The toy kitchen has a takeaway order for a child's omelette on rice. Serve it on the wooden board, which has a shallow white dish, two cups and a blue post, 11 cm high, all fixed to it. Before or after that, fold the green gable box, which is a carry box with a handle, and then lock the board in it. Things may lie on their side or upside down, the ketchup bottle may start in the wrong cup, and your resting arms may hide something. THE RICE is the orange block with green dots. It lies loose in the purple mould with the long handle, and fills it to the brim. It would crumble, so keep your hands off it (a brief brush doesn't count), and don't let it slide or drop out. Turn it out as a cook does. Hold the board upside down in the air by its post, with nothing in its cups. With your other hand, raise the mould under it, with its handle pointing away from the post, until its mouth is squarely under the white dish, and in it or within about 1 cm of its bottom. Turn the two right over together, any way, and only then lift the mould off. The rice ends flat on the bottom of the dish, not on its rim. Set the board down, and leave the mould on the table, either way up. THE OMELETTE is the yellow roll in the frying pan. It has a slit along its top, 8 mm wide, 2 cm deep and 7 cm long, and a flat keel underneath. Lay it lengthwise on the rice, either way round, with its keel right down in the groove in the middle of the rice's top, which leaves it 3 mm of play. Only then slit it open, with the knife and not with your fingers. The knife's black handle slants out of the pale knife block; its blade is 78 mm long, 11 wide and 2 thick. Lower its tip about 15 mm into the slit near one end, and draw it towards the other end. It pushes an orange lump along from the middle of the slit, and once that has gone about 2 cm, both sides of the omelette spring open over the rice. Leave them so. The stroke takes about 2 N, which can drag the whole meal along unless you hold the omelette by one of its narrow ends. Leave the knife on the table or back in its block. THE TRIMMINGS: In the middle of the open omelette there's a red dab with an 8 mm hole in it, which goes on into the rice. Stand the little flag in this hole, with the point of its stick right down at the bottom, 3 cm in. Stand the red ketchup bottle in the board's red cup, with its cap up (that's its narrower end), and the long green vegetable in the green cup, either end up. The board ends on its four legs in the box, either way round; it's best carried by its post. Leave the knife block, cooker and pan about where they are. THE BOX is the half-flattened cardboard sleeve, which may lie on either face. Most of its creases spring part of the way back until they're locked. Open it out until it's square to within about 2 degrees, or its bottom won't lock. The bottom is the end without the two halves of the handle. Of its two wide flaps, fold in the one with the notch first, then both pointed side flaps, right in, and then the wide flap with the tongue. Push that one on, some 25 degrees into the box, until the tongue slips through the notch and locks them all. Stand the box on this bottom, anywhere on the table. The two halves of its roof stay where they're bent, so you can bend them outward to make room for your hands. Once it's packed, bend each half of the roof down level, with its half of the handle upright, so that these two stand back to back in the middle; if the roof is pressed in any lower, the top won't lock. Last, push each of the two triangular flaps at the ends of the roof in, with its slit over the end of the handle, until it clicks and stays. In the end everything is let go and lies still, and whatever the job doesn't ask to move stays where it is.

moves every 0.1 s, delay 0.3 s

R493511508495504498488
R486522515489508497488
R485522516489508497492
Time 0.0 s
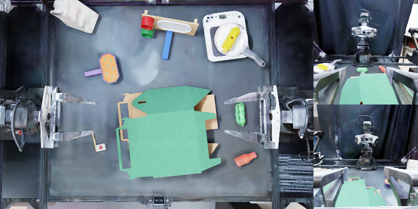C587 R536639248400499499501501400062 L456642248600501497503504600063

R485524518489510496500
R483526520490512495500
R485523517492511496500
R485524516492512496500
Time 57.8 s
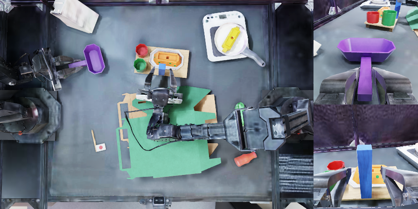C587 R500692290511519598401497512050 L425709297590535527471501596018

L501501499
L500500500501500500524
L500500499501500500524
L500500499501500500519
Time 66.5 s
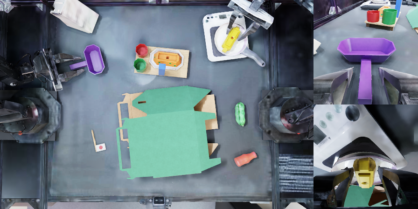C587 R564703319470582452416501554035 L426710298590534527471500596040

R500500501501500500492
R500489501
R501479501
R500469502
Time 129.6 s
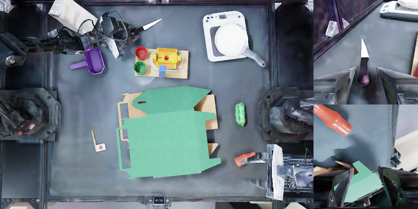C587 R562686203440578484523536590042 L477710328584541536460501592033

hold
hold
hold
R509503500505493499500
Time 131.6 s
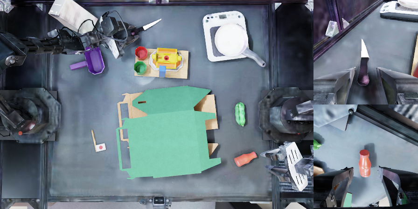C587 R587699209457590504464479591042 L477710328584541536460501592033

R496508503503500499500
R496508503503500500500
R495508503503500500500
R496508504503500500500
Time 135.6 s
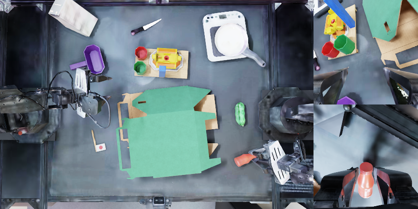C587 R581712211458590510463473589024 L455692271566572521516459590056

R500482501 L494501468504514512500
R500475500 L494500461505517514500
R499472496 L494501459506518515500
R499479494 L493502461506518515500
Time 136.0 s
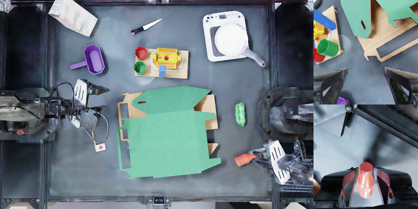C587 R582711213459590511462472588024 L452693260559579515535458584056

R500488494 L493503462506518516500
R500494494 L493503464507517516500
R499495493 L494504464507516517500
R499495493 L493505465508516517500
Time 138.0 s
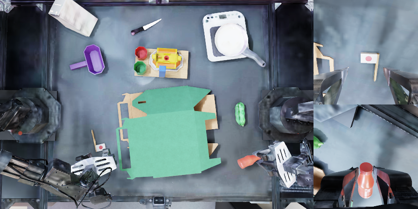C587 R581704212459590511463473589024 L443702217497597524597496526056

L497510501502501503500
L498507501
L498504501
L498503501
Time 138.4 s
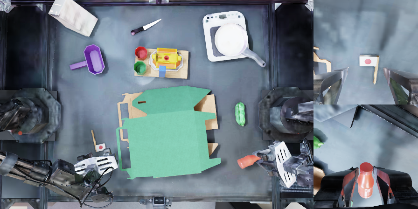C587 R581704212459590511463473589024 L443705217495597525597498525056

L498502501
L498502501
L498502501
L498501501
hold
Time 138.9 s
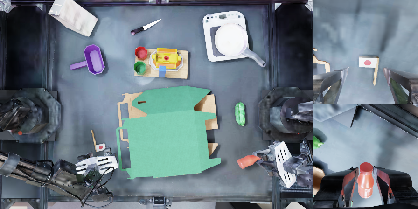C587 R581704211459590510463473589024 L443706217495597525597499525056

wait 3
L499508501
L499513503
L499515502
L500514503500501500500
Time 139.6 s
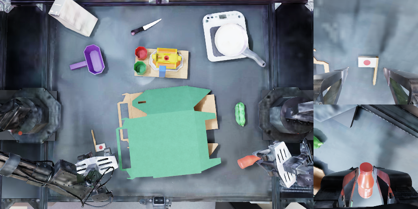C587 R581704211459590510463473589024 L443706218494596526597499525056

L501510503
L500508503
L500507503
L500507503
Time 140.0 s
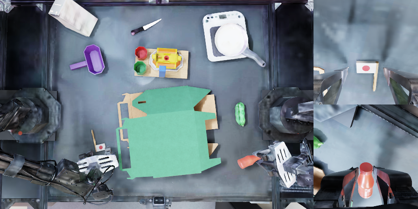C587 R581704211459590510463473589024 L442711218494596526597500524056

L501506503
L500505503
L500504503
L501504503
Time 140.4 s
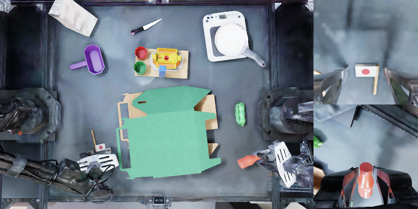C587 R581704211459590510463473589024 L442713218494596526597500523056

L501504503
L501504503500499499472
L501504503500499499472
L500504502500498500483
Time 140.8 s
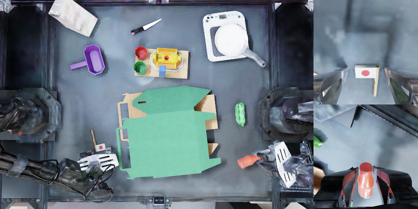C587 R581704211459590510463473589024 L442714218494596526597500522056

L501504502500498500491
L501504502500499500491
L501504503500498500491
L501504503
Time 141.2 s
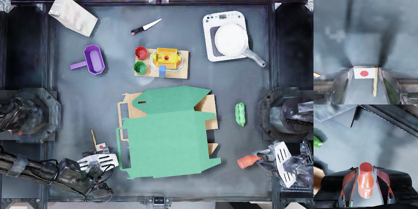C587 R581704211459590510463473589024 L442714218495597526598500522038

L501504503
L501504503
L501505503
L501504503
L501504503
L501504503
L501504503
L501504503
L501504503
L501504502
L501504503
L501504503
L501488503
L501472503499499499490
L504456505495498491490
L509447505490497483490
L510451508488495479490
L510457511489493478490
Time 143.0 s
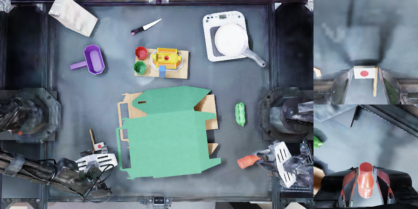C587 R581704211459590510463473589024 L441709219495596526597500522038

L512462514489493478490
L513465515490492478490
L515468517490491478490
L515470518490491479490
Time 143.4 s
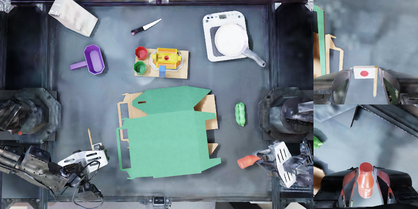C587 R581704211459590510463473589024 L444693221516598514594480527038

L516471519490491479490
L517472520491490479490
L518474521491490479490
L518474522491490479490
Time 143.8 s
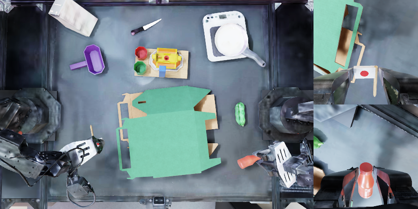C587 R581704211459590510463473589024 L449681227542590504582460540038

L519475525491489479490
L520475525491489479490
L522475527491489479490
L523475528492489480490
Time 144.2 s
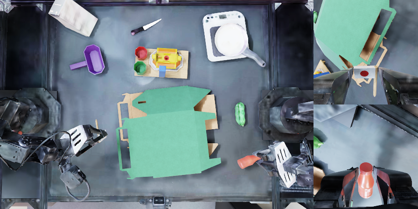C587 R581704211459590510463473589024 L454672234563577502565446553038

L523476530492489481490
L523477531492489481490
L518483523494492486490
L518485524494494488490
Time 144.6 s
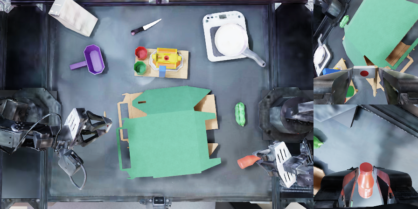C587 R581704211459590510463473589024 L462664243579561504543438566038

L521485526494494488490
L521486530493493488490
L522487530493494489490
L524486530492495489490
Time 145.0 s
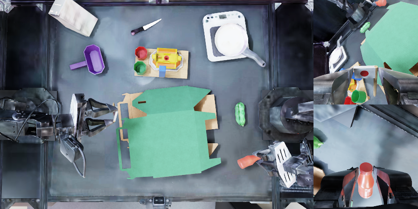C587 R581704211459590510463473589024 L467659250587548507529437572038

L526485533490496489490
L520485525492497491490
L520487525494500493490
L524487527493501493490
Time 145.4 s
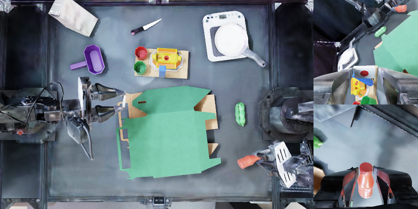C587 R581704211459590510463473589024 L474656261592538510515441579038

L527487534491501492490
L520490527493500494490
L520492526492502495490
L523493528490505496490
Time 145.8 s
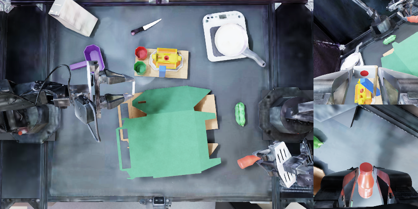C587 R581704211459590510463473589024 L482652271595530508509449585038

L526494535488506495490
L518494528492503496490
L518497525491505497490
L522500527488508498490
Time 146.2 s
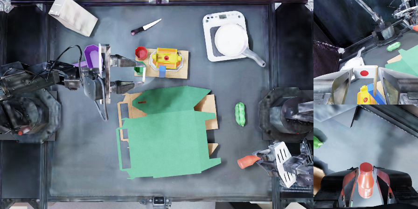C587 R581704211459590510463473589024 L489651280596526501511458590038

L522501532487509498490
L520506534488509500490
L521510532488511501490
L518509527489510501490
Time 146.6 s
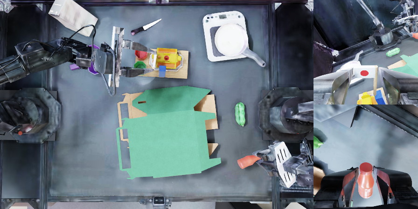C587 R581704211459590510463473589024 L495653287596525491517468593038

L514516524490509502490
L513521521490508502490
L512524519490508503490
L508513515493505501490
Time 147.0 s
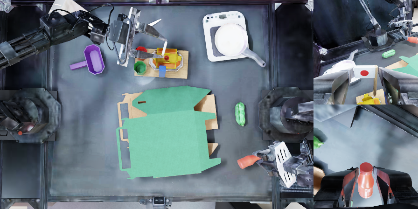C587 R581704211459590510463473589024 L502660297593525474530484594038

L504510511496502500490
L502509507497501500490
L501510507
L501507507498500500490
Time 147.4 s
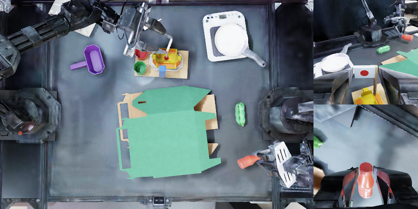C587 R581704211459590510463473589024 L505669301590526465537494593038

L501503507
L501500507
L501500507499499499490
L501499507
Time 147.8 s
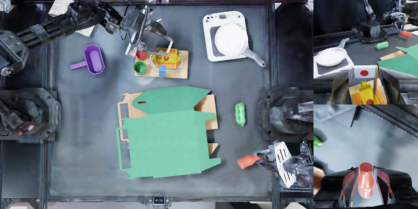C587 R581704211459590510463473589024 L505675301589528463539499592038

L500498507499499498490
L501497507
L501495506
L500493506
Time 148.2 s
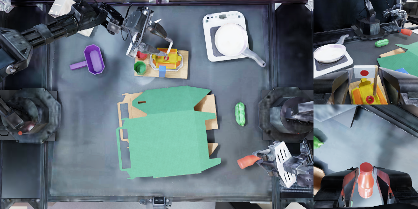C587 R581704211459590510463473589024 L505678302588528463539500592038

L500490506
L500490507
L500490506
L500490506
